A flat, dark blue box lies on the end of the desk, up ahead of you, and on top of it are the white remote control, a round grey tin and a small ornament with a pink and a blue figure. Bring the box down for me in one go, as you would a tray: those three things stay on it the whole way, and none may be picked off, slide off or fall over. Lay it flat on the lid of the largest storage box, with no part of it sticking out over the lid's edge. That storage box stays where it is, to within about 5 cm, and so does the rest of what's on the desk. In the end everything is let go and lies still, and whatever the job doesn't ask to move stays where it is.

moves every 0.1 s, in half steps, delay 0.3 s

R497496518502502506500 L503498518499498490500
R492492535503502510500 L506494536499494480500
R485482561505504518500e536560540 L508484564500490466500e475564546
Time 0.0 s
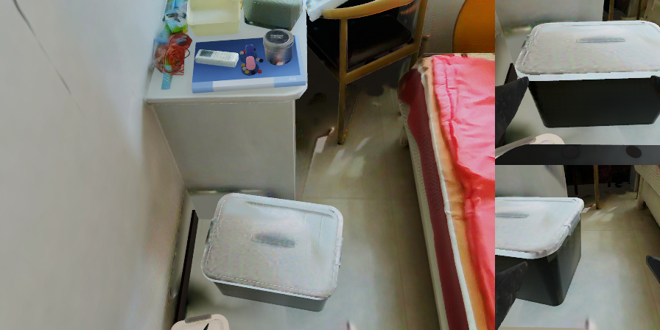C555 R559821330491529595600503508102e570767175 L459816337524526594597498476101e423765185

R481472581507506526500e541576556 L511476582499488454500e471580562
R470452604511502525500 L514462597501490452500
R469434620513502525500 L510452606503490452500
R471414622514502527500e508606606 L502438606503490452500e505592586
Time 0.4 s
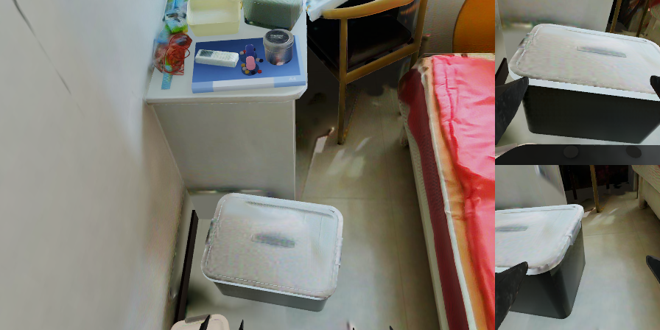C555 R557818341492526596599516504102e573777182 L459814348522522595595474484101e422776192

R472406616514502527500e515596615 L496434602501490450500e497580590
R470396610511498525500 L497426596501494452500
R470392606510498528500 L493420593501494452500
R476384602509498526500e498568638 L485412589501492452500e512562600
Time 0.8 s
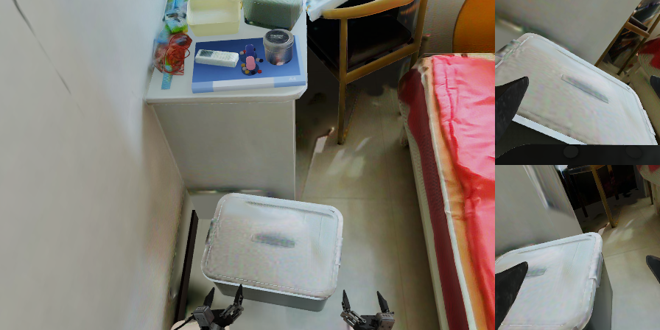C555 R551804364489517598594535504102e573797201 L460804369522514597579440491101e423794208

R475382598509496526500e508554648 L483410585499492452500e500552606
R475380594507496524500 L485408581497494454500
R475380590503496526500 L484404579495496452500
R475374588504496528500e480516669 L480400577495496452500e503530628
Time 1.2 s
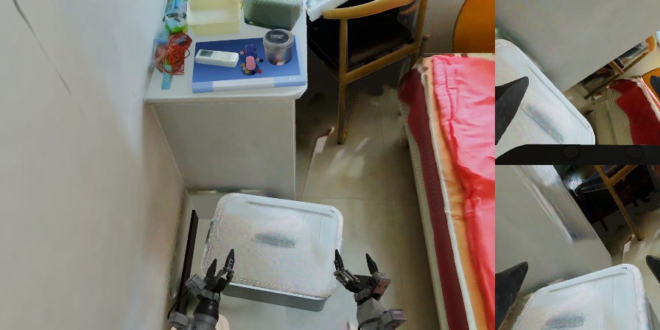C555 R546783384485510598585553508102e571811228 L458788386521508597552414496101e427807227

R481374587501498526500e494496673 L478398575493494454500e486516635
R477376587499496522500 L478402573490494457500
R475374586499494524500 L480396573489496455500
R479374587497496526500e473448664 L478396575487494453500e499482656
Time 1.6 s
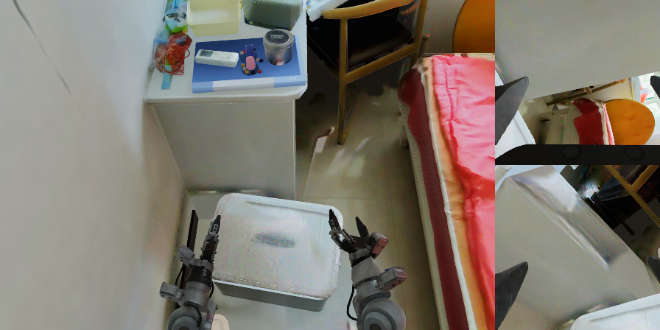C555 R541761402481508598572569509102e565815261 L454771402521508597518402504101e430813253

R481378587495498526500e491430657 L476398575485494453500e485464655
R477380589493498522500 L482402575484494457500
R471384590491496523500 L482402577481494455500
R473386594489498521500e517388627 L487404581482494457500e494420645
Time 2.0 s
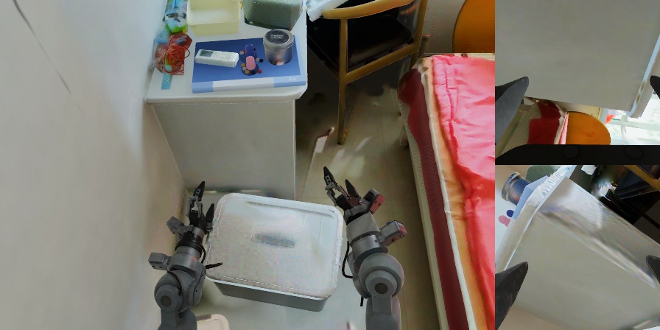C555 R536737419476507597557581508102e559805293 L451753416521513597482403517101e432810283

R473392598487498519500e525378615 L483408585482492461500e477406629
R470402606489498511500 L489422591481494475500
R470412612488500505500 L495428596483498485500
R466436604488498501500e514372567 L500444600486500495500
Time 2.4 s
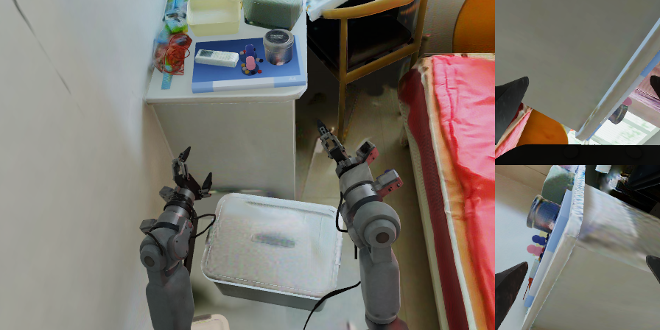C555 R531717435472510596544590503102e559788316 L448737430521520596455415527101e433799309

R471452596490498499500e519382551 L500460598486500501500e488400571
R485480581492502496500 L505480582488502503500e487420549
R486492565492502496500 L504490566490500503500
R486500543494500498500e517448513 L506500544494500502500
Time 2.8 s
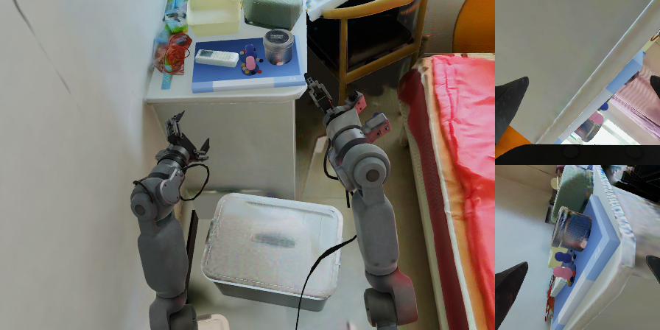C555 R523700459470517594540591496102e560762333 L448724452522530593447424537101e432778330

R491498527e531460508 L506500528
R505502514 L503502512
R502502504 L502500504e490492501
Le490492501
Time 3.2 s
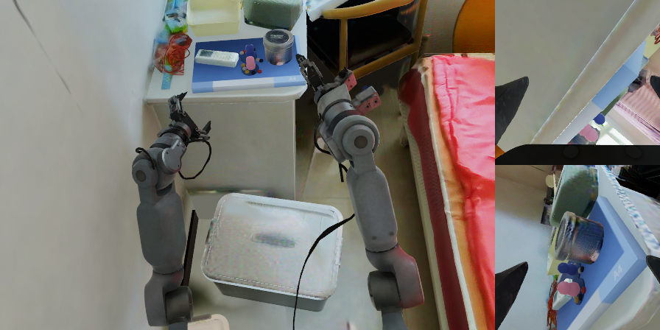C555 R521699468471520593541591493102e562750337 L448723462522534592448424540101e431768336

L496498500
hold
hold
hold
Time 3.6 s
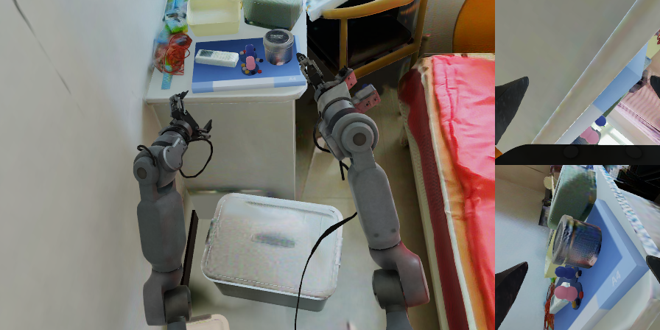C555 R521699469471521593542591493102e564748337 L449723462522534591449425541101e430767336

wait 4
R493510518498500498500 L495510520498502496500
R486520539 L492520539498502494500
R482526543 L498526542496502492500
R486526539496500498500e512462505 L512524537496504492500
R481516525e518462505 L523512525
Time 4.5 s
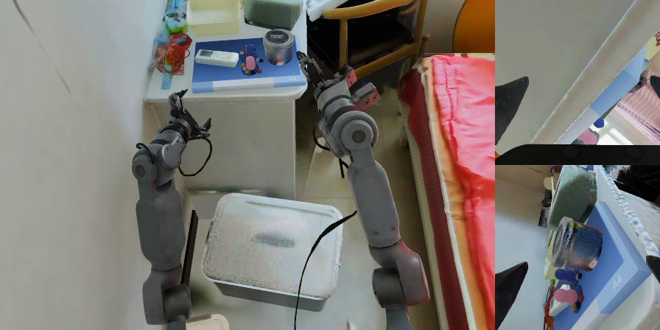C555 R520700472471521593542590493102e564746338 L447724466523534591447425541101e431766337

R485504515 L529506512
R470502506 L534502504e500498500
R468502502 L532500502e496500500
R469500492e514488499 L530502494
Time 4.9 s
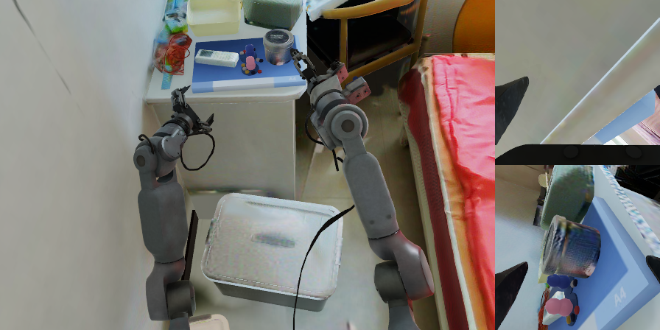C555 R516703478471523593542590491102e564740339 L450727471525535590446428543101e433764338

R471500484e526492499 L527500488502504500500
R472500472502494500500 L527500480504506498500
R470498462502496504500 L527500476504506498500
R469498454502496506500 L526500470504506496500
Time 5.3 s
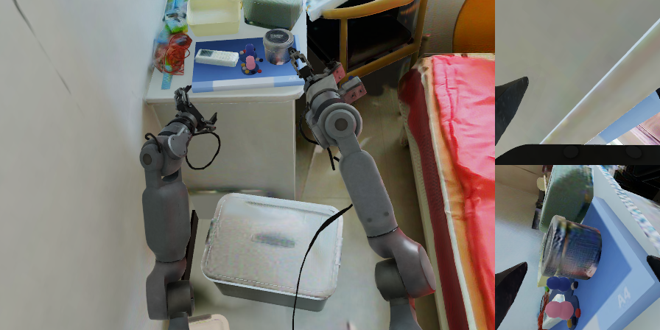C555 R516704478474523594542590490102e566739339 L451727471523534591444428541102e433765338

R469496448502494506500e537520490 L526500464506506494500
R471496444502494508500e545516489 L526500460506508494500
R469496442504494504500 L528500460506508494500e493534478
R467496442504494504500 L524500463506506494500
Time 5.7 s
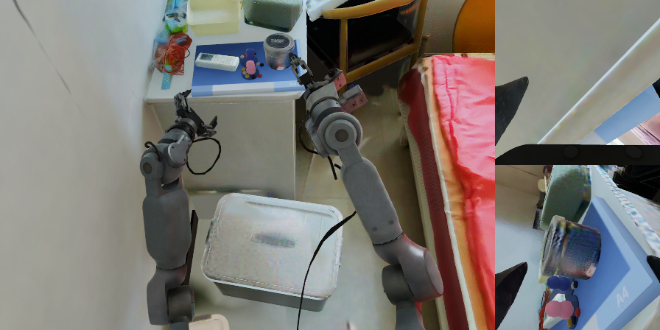C555 R516704471474521594538592490102e571743337 L451727466523531592442428539102e432769335

R467496444502494506500 L524500463506506496500
R469496450502494506500e526512491 L526500466506506496500
R469496454502494504500e528504490 L526500468504506496500
R470496464502494500500 L529502476504508496500
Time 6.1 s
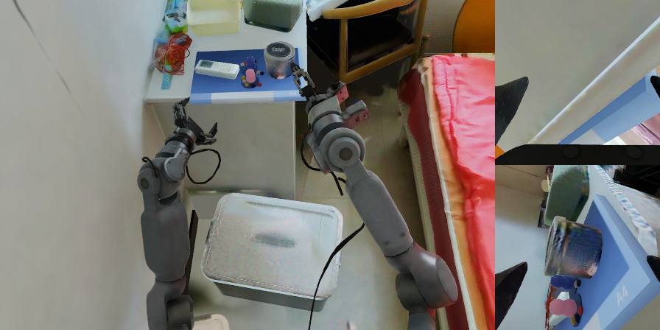C555 R516704462474519595536593491102e578747335 L451726460525526593439429536102e431776331

R470494472502494502500 L529502482502508498500
R497500476502494502493 L505502490500506500500
R521504477502494502493e539510484 L484502493500506500500
R530520468505496512473e546540471 L485502479510502497500
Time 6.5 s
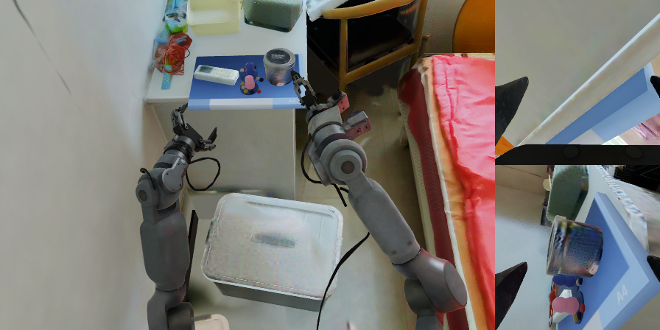C555 R516704457474519595534594491103e583748333 L451726456526523594438430534102e430779329

R534538460505502522477 L488504465520496493500
R500554458503500526469 L502514434520496493500
R468546460506498528480 L501516410518496495500
R433536478505498526478 L502518394516498495500
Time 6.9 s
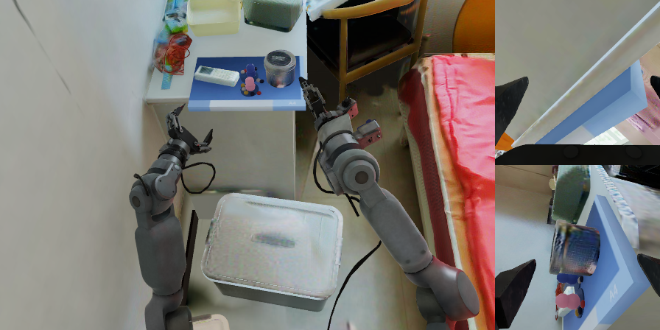C555 R522707451471513595526597494078e588755329 L448725452527515595437428529102e430785323

R410532495505498524487 L504524388516498495500
R401520516503498518490 L506534389514496497500
R410520535501500514495 L508542391512498497500e497564376
R436510544500500508500 L508546401510498497500e487552375
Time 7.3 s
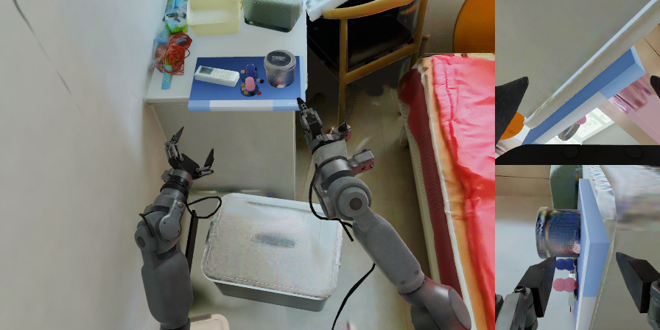C555 R513712446469504595509600499053e585767325 L448728435525504597434428520102e432798310

R456508545e477464523 L507554411506498500500
R480502535e501460520 L510544437504500500500
R491500525 L506532458e482512425
R499502512 L501516480e474502457
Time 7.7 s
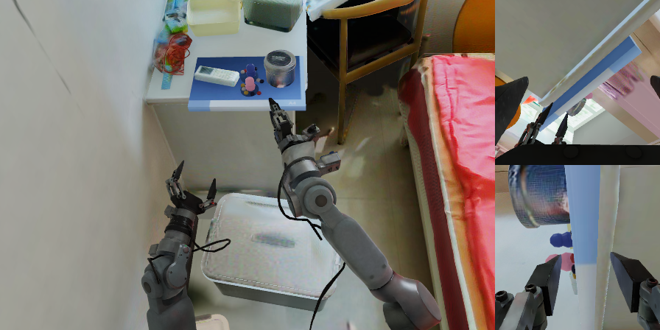C555 R496715454468500595499600500046e572768329 L450737413523495597432428512102e432811286

R496502504 L502510492
R494498500 L502504498
R496498498 L502504498
L502504500
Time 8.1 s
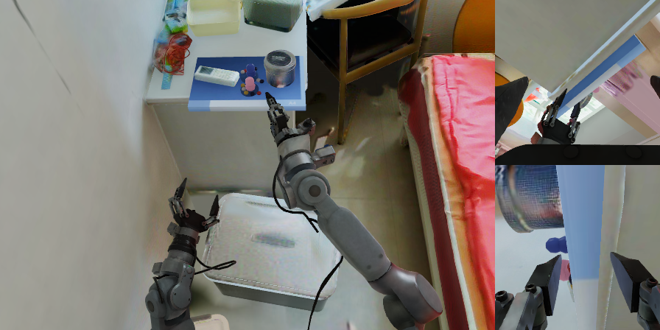C555 R495715457469500595500600500046e572764331 L450741408523494597432428511102e431813275

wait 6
R498502500500500500460
R500500500500500500460
R500500500500500500467
R500502500500500500486
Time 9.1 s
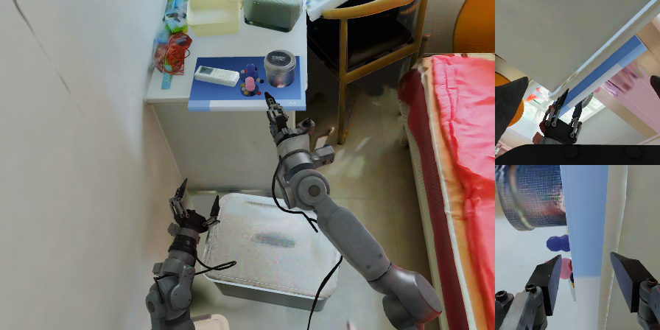C555 R495715457469500595500600500034e572764331 L451741408523494597432428511102e431813274

R500500500500500500486
R500500500500500500486
R500488500
R500478498502500500490
R500462494
R499448488506500502490e517464511
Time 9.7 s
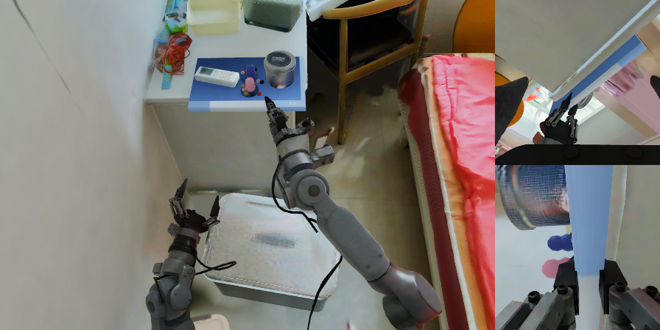C555 R495715457469500595501600500015e572763331 L450741408523494597432428511102e431813274

R499436480506500502490e523458511
R501426474508500500490
R499440480508500502490
R499462490506500502490
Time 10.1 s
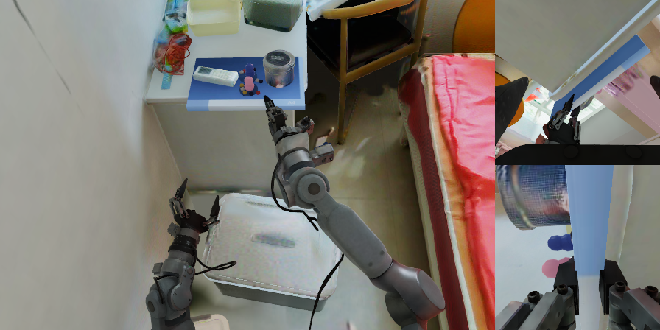C555 R495712455469502595501600498015e574760332 L451741408523494597432428511102e431813274

R504476498
R504474498
R504474498
R504474498
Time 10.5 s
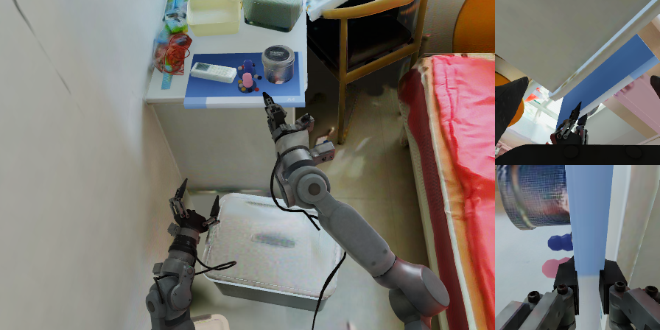C555 R494707453468501595501600499015e575757333 L451741408523494597432428511102e431813274

R504480498
R504486498
R502492498
R500494500
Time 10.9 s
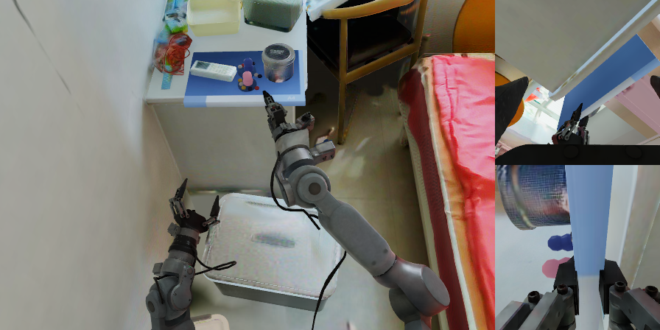C555 R494705453468500595500600500015e575757333 L451741408523494597432428511102e431814274

R502494500
R501492486 L501514488
R503490474 L505526476
R499490452 L508548458500502500500
R498496436 L511562443e487502385
R497496416 L510586431e482492355
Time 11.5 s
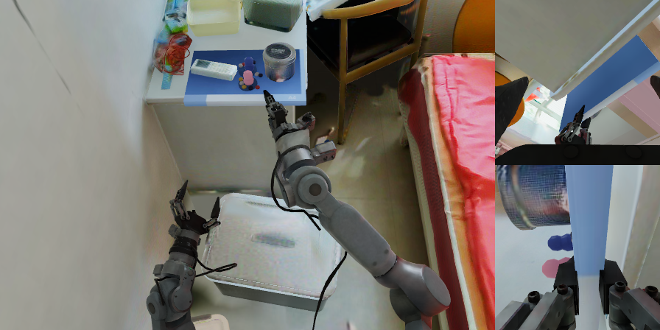C555 R495704451469499595500600501015e576757333 L451744406523494597432428512102e431814268

R496492402502500500490 L516598423498502502500
R496492390 L515606419494504500500
R493494384502500498490e505530486 L509604419490504501500e482450357
R494506386e491546484 L503600420486502503500e465438370
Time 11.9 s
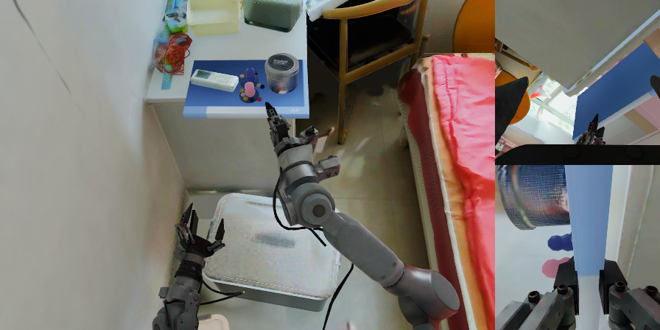C555 R496703436470500595500600500015e581759331 L454759393524492597432427511102e430812244

R492514388502500504490 L507602419484504505500
R494536396502502502490 L507598415484504505500
R492554400e486564471 L499598414482502505500e470414398
R489580416498502498490e471596456 L495594412484502505500e459404406
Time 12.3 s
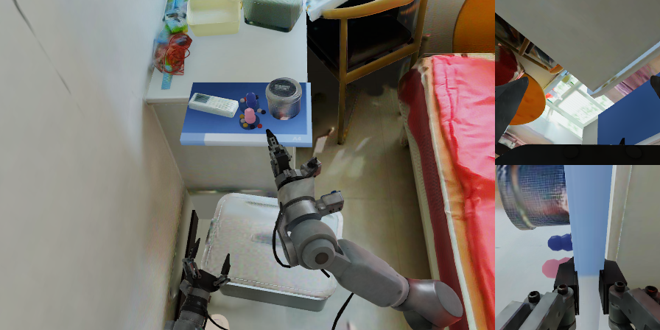C555 R496704413472499596500600501015e582766327 L455779376527500596433428518102e428801217

R492594428 L499594410484504505500
R493606452498502502490 L495586418486502505500
R494612468e481612407 L492570428492502502500e475424451
R495622484496502500490e478612393 L491550448e462440474
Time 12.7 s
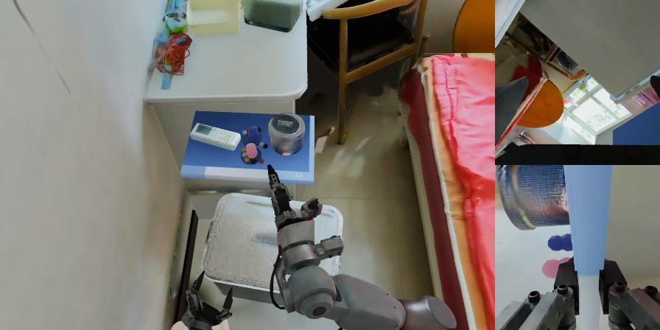C555 R496714398474498597501600502015e581777321 L455795361528509596435428525102e424787199

R495626490494504500490 L496542462
R500622494 L499520480
R498622494498504498490e483576379 L500508494e478488501
R498624492e466578364 Le474492507
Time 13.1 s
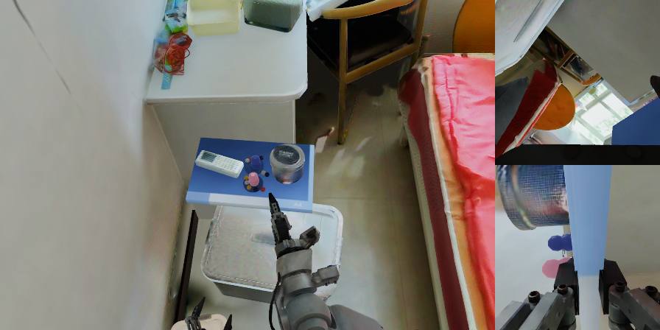C555 R495738392477498597500600502015e579798301 L453808348529513595437428529102e420773190

R498630492494504502490
R502628494494504500490
R499622490e473534385
R497622488498502498490e459534376
